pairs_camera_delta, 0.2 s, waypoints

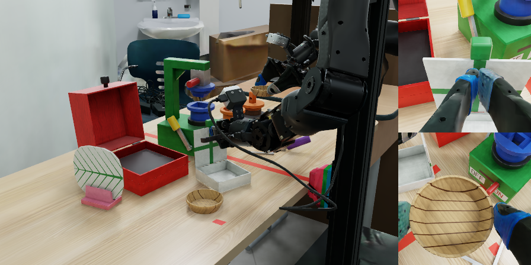R 160 -111 1129, -78 63 -3, -29 -32 90, 64. L 33 -1 1043, -55 -2 84, 82 -20 53, 0. Camera 470, -1 -94 -34

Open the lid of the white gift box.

R: position x=+0 y=+0 z=+0 rotation rx=+0.2 ry=+0.2 rz=-0.1 grip=-7 | L: position x=-3 y=-2 z=+5 rotation rx=+0.2 ry=+0.5 rz=-0.1
